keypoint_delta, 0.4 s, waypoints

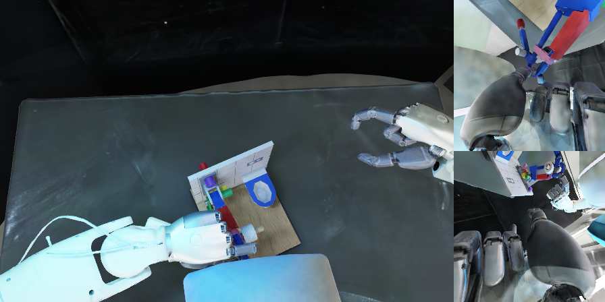R 248 697 265, -78 63 -1, 19 22 -96, 46, tips -47 -68 201, -42 -121 200, -20 -77 98, -1 -80 91, 17 -86 81. L 30 797 78, 57 82 6, 74 -55 39, 10, tips -41 88 191, -41 106 191, -20 75 101, 1 78 94, 18 84 83. Camera 1037, 0 94 33, 100 0 0

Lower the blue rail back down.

R500500500499499504501501496t500500500i500501500m500500500r500500500 L506537482494504498507494511i500500500r500500500
